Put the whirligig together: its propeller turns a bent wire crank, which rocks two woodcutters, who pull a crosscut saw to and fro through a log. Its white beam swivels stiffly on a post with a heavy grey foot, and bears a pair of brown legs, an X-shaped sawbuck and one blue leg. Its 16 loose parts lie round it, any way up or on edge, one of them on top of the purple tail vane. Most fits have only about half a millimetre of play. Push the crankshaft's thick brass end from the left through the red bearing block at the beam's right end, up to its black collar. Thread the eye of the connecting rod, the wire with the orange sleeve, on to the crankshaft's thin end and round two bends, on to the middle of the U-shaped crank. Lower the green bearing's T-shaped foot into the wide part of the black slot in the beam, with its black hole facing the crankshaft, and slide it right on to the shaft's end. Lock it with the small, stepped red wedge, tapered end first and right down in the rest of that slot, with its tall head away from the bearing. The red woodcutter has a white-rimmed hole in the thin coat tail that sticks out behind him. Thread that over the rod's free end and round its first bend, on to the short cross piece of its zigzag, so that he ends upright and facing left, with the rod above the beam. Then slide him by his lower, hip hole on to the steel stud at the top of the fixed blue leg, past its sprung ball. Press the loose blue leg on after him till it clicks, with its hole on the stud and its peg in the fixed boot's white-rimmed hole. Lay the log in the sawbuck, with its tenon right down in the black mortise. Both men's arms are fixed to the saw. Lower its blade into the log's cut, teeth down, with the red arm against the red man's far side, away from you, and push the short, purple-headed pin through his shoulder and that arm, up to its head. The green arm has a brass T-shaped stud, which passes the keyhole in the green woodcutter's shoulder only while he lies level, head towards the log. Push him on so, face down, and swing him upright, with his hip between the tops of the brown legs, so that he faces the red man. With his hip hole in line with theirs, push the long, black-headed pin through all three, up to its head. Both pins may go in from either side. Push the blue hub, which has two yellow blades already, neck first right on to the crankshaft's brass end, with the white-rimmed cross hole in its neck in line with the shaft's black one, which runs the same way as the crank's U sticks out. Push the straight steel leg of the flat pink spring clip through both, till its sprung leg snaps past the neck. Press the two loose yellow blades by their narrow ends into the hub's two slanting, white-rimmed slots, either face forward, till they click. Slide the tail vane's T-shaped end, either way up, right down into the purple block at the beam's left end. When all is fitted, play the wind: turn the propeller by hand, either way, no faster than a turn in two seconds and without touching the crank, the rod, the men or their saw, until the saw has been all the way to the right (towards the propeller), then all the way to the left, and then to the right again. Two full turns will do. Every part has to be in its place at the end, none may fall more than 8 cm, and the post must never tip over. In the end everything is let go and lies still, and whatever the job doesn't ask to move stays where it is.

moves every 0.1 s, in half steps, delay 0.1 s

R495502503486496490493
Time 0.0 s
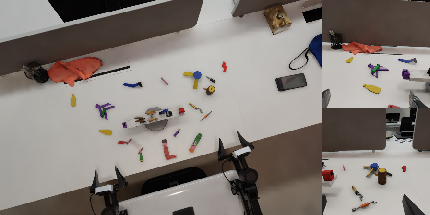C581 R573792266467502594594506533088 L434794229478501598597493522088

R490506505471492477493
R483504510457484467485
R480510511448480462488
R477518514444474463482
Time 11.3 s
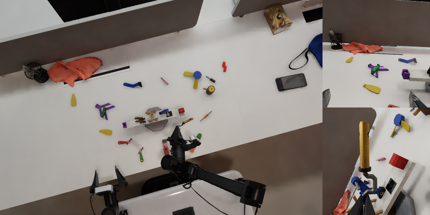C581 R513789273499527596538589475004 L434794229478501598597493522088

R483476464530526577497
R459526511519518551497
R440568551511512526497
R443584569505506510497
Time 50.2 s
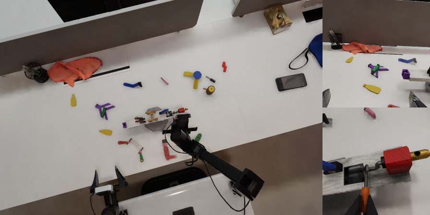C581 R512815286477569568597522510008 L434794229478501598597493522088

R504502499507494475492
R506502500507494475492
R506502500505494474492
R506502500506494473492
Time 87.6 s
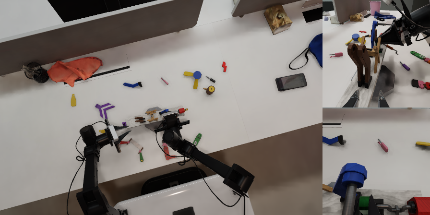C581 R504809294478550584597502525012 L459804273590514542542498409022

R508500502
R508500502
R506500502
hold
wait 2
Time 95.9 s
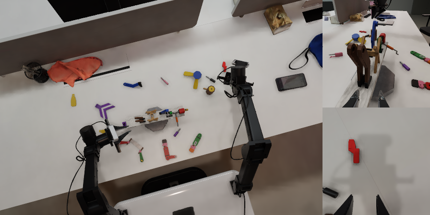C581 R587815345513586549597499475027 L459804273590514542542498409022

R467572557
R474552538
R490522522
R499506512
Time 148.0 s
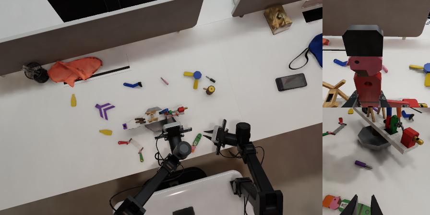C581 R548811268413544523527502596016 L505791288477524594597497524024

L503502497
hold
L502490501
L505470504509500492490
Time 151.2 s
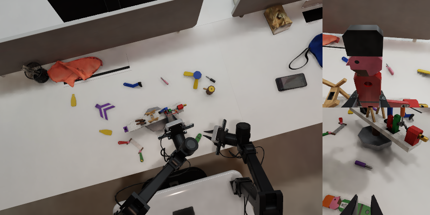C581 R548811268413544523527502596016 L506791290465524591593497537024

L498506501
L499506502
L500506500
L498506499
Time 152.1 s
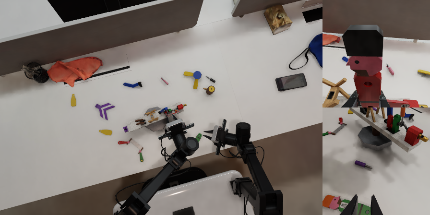C581 R548811268413544523527502596016 L506791290465524590593497537024

L500504500
hold
L502490501
L502488501
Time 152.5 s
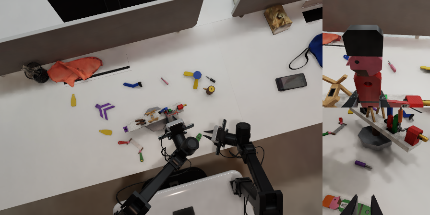C581 R548811268413544523527502596016 L506793289464526590593500537024

L501490502
L501490502
L500492500
L500494500
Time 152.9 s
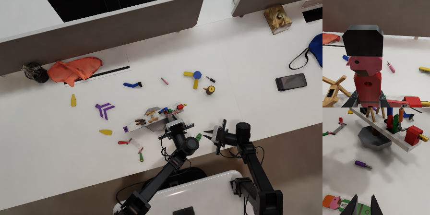C581 R548811268413544523527502596016 L506792289465525590593499537024

L500496500
hold
hold
hold
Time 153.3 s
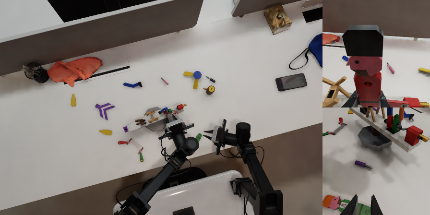C581 R548811268413544523527502596016 L506792289465525590593498537024

L498498499
L498496501
L498496501
hold
hold
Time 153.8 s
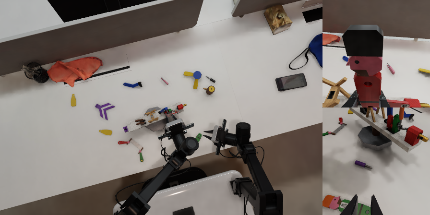C581 R548811268413544523527502596016 L506791290465525590593498537024

hold
hold
hold
hold
L499500502
hold
hold
L499502502
hold
L499502504
L499502504
L499502504
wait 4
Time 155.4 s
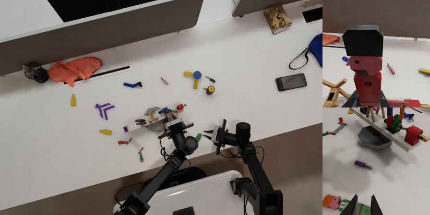C581 R548811268413544523527502596016 L505791290465525590593499537024

hold
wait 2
L499500502
L498500506
L498500508
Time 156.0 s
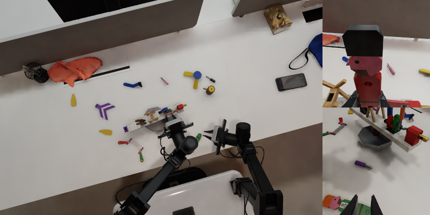C581 R548811268413544523527502596016 L505791291465525590593499537024

L498498508
L498498508
L498498508
L498498508
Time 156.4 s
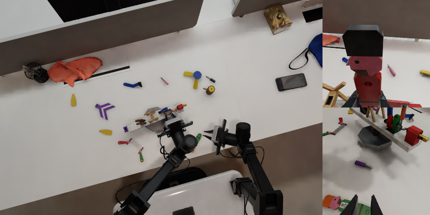C581 R548811268413544523527502596016 L505791292464525590593499537024

L498498508
L497498510
L497498510
L498498508
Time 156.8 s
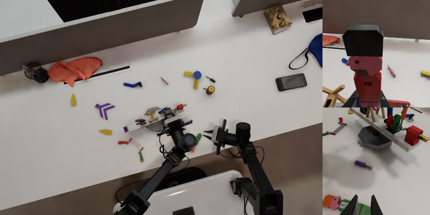C581 R548811268413544523527502596016 L504791294464525590593499537024

L498498508
L498498508
L498498508
L498498506
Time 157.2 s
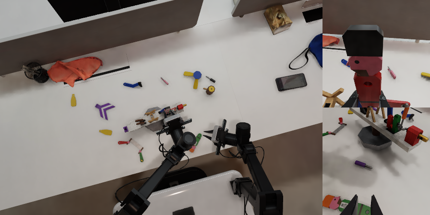C581 R548811268413544523527502596016 L503791295464525590593499537024

hold
hold
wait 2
L500498500502500501514
L500498500502500501512
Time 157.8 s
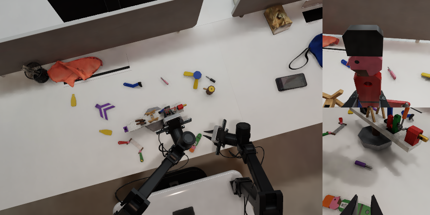C581 R548811268413544523527502596016 L503791295465525590593499537024

L500498500502500501510
L499506498
L499506498
L499506498
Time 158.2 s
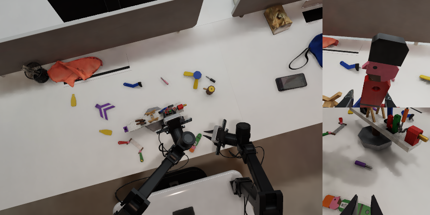C581 R548811268413544523527502596016 L504790296465523591593497537034

L504504487
L507500477
L507494477
L506488481
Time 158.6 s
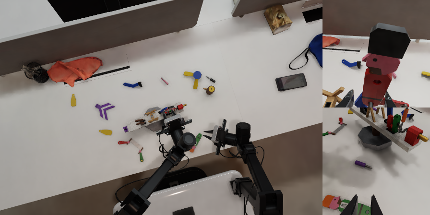C581 R548811268413544523527502596016 L504791293465524590593500537034

L505490483
L507492483
L507492481
L507492483
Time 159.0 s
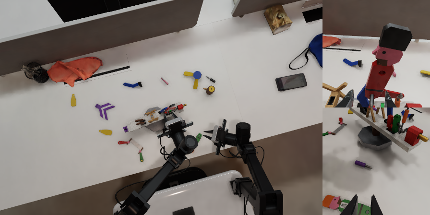C581 R548811268413544523527502596016 L505790291464524590593500537034

L507492483
L505494489
L502494494
L499496498
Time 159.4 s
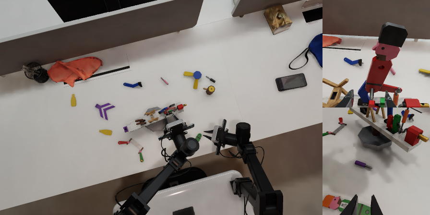C581 R548811268413544523527502596016 L506790289464524590593500537034

L499496498
L501496498
hold
hold
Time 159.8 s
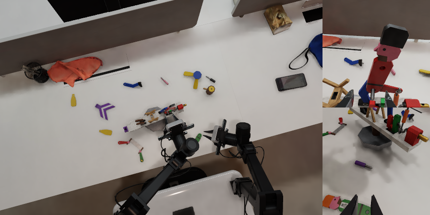C581 R548811268413544523527502596016 L506789289464524590593499537034

hold
L511474499499506496500
L519452499500512492500
L526414503501522488500
L527394508501528488500
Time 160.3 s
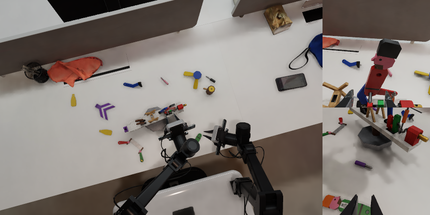C581 R548811268413544523527502596016 L508781288470525592595495532034

L505380524499530496500
L484378541500528506500
L446420574497520526500
L425460595495514540500
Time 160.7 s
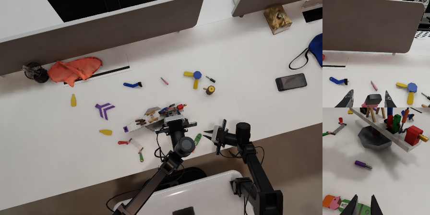C581 R548811268413544523527502596016 L505757295484522596598494518034

L415500601493508546500
L420518591491506545500
L432512576493506540500
L440506566496506534500
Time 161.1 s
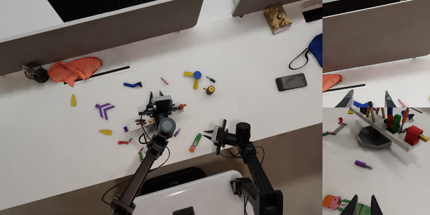C581 R548811268413544523527502596016 L487758313479522595596521517034

L452522557493512531500
L464542554487516530500
L477568552479526529500
L484588549474530532500
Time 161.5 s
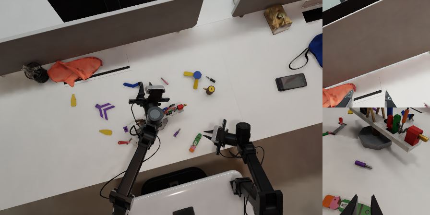C581 R548811268413544523527502596016 L478765322481525595592539508034

L484610548468538532500
L481620544465542534500
L477618535468542530500
L478610527472542525500
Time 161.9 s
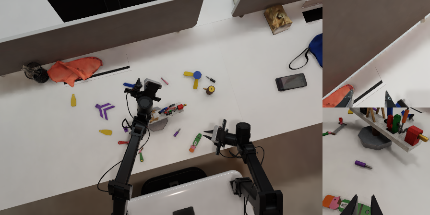C581 R548811268413544523527502596016 L472786329495543590581555478034

L480600517476542520500
L482596513479540517500
L477598506479542515500
L474604503478544512500
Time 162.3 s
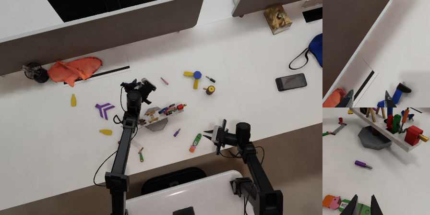C581 R548811268413544523527502596016 L466804331509556582567558453034

L472604496479546509500
L472602490482546505500
L481578486487540502500
L489558488492532500500
